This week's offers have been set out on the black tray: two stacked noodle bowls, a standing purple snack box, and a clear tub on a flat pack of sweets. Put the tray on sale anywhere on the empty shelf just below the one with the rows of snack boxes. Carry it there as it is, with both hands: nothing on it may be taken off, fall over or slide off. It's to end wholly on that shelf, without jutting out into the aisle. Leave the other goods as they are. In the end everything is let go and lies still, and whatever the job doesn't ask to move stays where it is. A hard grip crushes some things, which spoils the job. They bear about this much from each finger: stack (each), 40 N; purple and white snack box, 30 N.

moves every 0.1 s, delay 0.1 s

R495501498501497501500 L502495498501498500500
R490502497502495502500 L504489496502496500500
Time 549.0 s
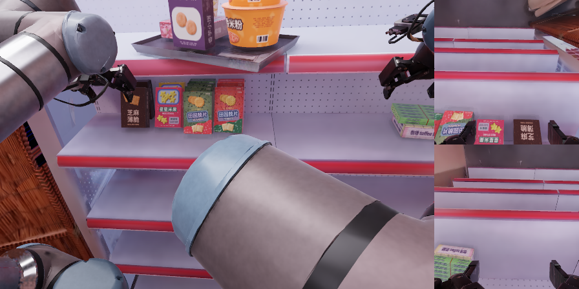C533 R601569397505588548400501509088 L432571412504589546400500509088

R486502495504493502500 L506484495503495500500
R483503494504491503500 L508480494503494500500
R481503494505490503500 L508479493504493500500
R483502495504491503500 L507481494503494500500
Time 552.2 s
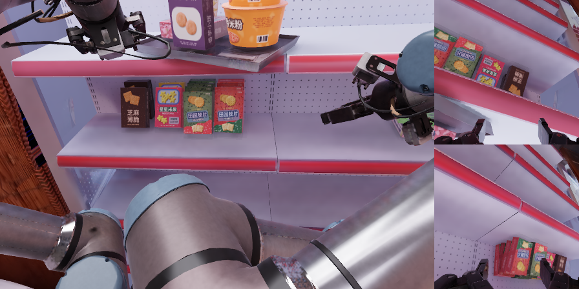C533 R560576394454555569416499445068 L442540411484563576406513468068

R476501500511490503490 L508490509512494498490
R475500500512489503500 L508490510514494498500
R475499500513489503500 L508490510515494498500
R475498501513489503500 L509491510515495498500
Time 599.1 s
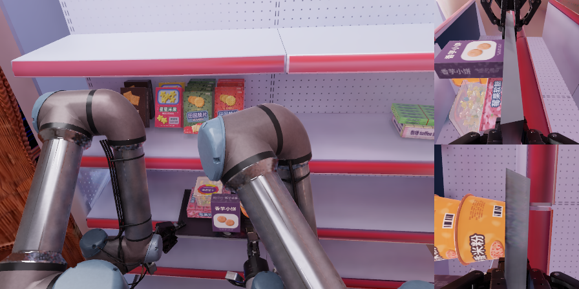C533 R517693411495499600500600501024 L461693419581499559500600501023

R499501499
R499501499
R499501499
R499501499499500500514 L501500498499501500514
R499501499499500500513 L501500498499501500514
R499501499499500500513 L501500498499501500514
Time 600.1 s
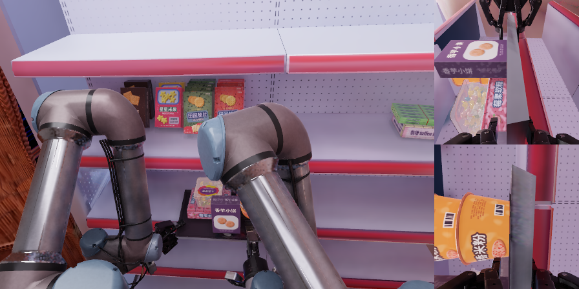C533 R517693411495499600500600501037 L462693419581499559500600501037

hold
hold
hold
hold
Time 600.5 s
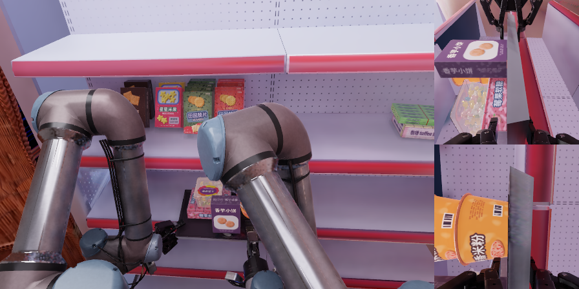C533 R517693410495500600500600500037 L461693418581499559500600501037

hold
R498500494 L500501495
R497500489 L499501490
R496501483500501500500 L498501485
R495502479 L498501482
R495503477 L498501480
R495503476499502500500 L498501479
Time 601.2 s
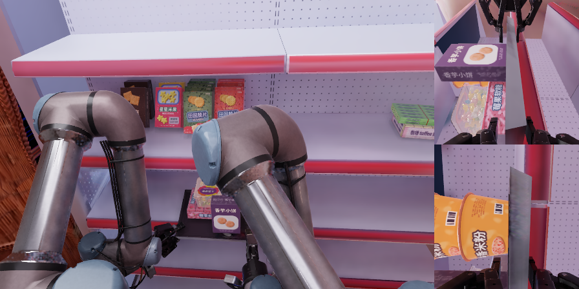C533 R516693407496499600500600501037 L461694415581499559500600501037

R495502475 L498501478
R496502480 L498501483
R492502484498502499500 L498501484
R488501488497503499500 L498500486
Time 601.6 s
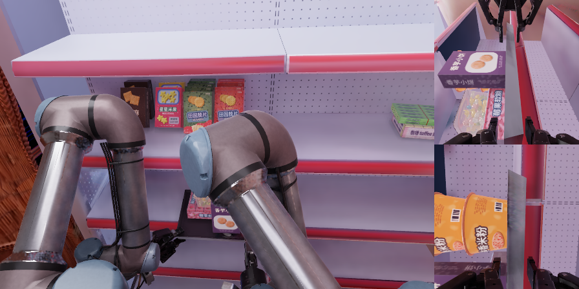C533 R515694401497500600500600500037 L461694410581499559500600501037

R483501490496503500500 L498500486
R480500491495504500500 L498500485
R478500491494504500500 L498500485
R481500493495503500500 L499500487
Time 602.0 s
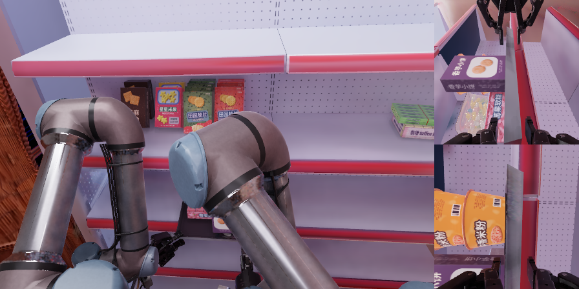C533 R511694399500503600500600497037 L460694407581499559500600501037

R480499495494503500485 L499500490
R480498497493503500485 L499500492
R478497499492503500485 L499500494
R477496500492503500490 L499500495
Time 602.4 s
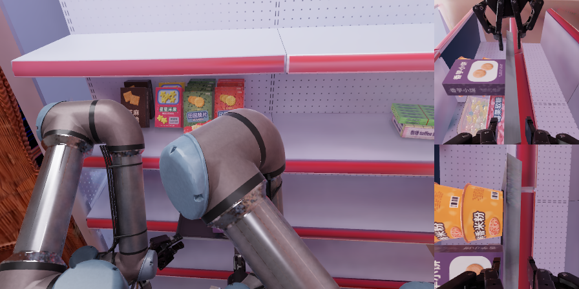C533 R507694398502509600500600491030 L460694404581499559500600501037

R476496500491503500500 L499500496
R480496500493503500500 L500499497
R480496501492503501478 L500499498
R480495502492503501478
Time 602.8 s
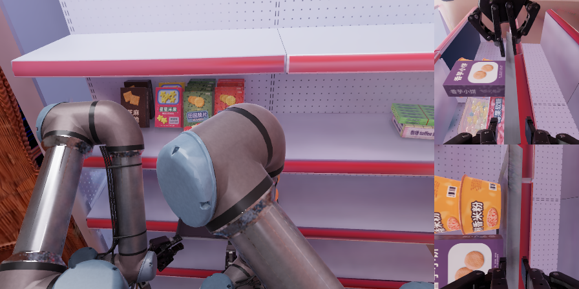C533 R501694398505516599500599484022 L460694403581499559500600501037

R479495503492504501478
R478495504491504501490
R481496503493503501492
R485496508495502500500
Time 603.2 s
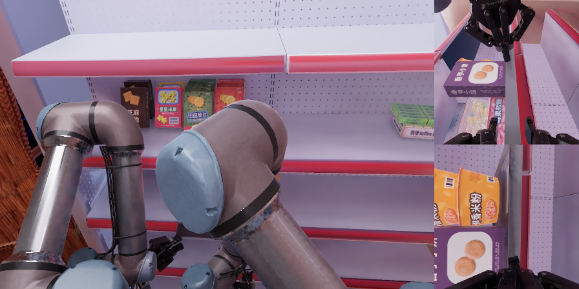C533 R496693398508522597498597478000 L460694403581499559500600501037

R489497513497501500500
R492497518
R494498519
R497499521
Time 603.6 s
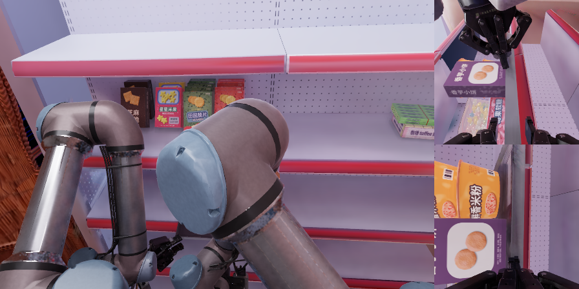C533 R493692401509526596498597474000 L460694403581499559500600501037

R499499522
R501500523
R501500520
R502500521
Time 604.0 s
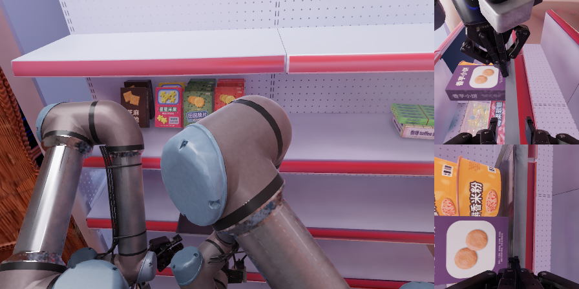C533 R493692406509526596498597474000 L460694403581499559500600501037

R502500522
R502500523
R502500520
R502500521
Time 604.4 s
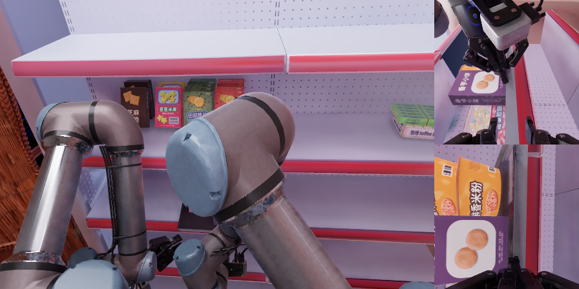C533 R493692410509526596498597474000 L460694403581499559500600501037

R502500521
R502500521
R502500520
R502501519
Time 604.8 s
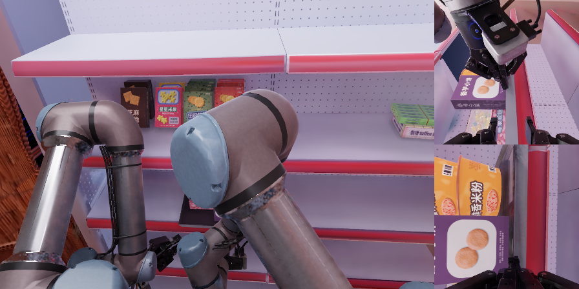C533 R494691416509526596498597474000 L460694403581499559500600501037

R502501518
R502501516
R502502515
R502502513
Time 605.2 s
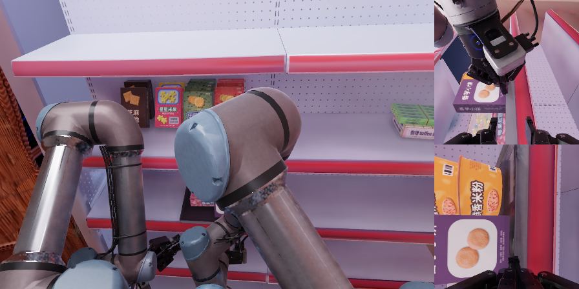C533 R494691420509526596498597474000 L460694403581499559500600501037

R502502512
R501502510
R501502510
R501502509
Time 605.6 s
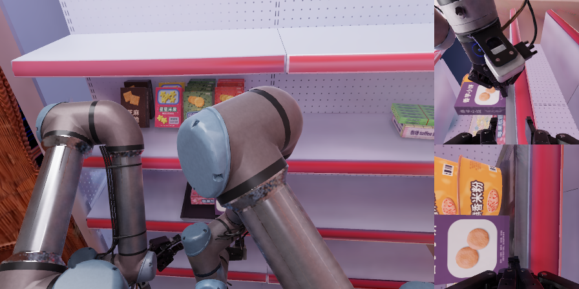C533 R494691422509526596498597474000 L460694403581499559500600501037

R501502508
R501502507
R502502507
R502502506
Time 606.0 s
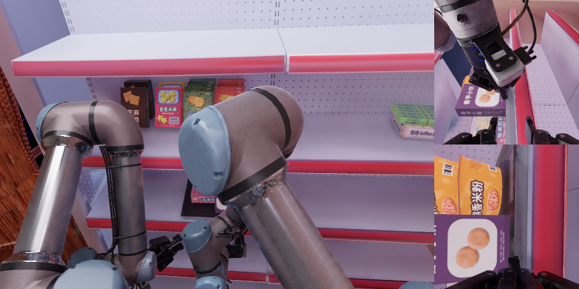C533 R494691425509526596498597475000 L460694403581499559500600501037

R502502506
R501502505
R501502505
R501502504
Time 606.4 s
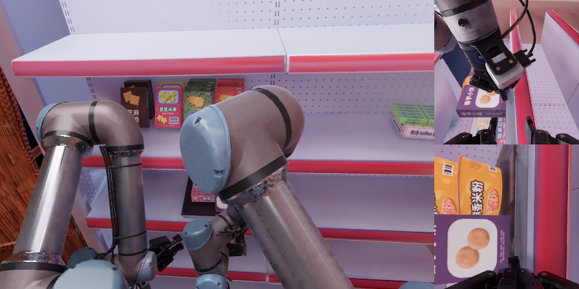C533 R495691426509526596498597475000 L460694403581499559500600501037

R501502504
R501502504
R501502504
R501502505
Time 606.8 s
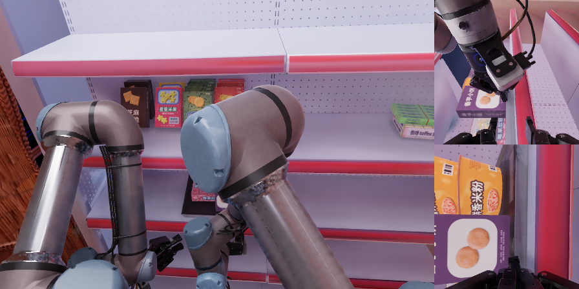C533 R495691427509526596498597475000 L460694403581499559500600501037

R501502505
R501502505
R501502504
R501502503
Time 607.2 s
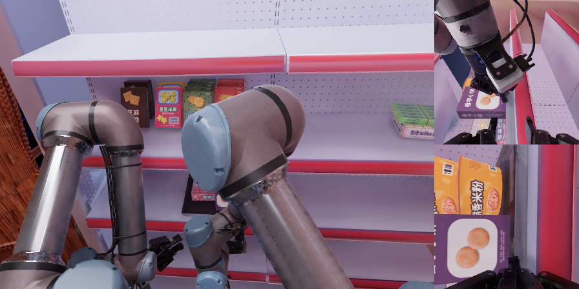C533 R495691428509526596498597475000 L460694403581499559500600501037

R501502502
R501502501
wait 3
R499492487
R498483474
R497474461500500500536
